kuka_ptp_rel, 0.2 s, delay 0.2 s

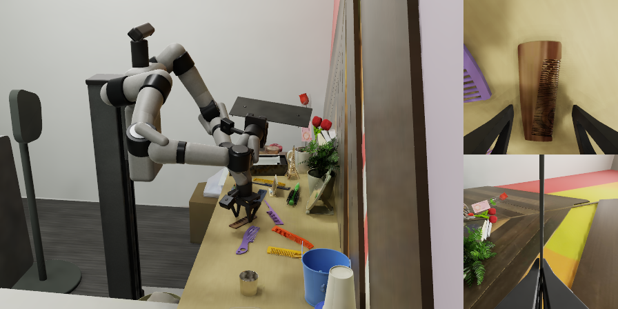R joints -14 64 -8 -98 -16 -76 4, 428 -197 396, 22 95 22, 8 -24 97, 2. L joints -31 -1 -75 -81 -52 39 -80, 366 -138 16, -1 2 -100, -82 57 1, 60. Camera 497 -1751 841, -10 93 -34, 99 11 0

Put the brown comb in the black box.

R: GRIP(0.0)
L: PTP_REL {A1 0.25, A2 -0.26, A3 0.08, A4 0.78, A5 0.03, A6 -0.35, A7 0.41}
L: GRIP(59.9)
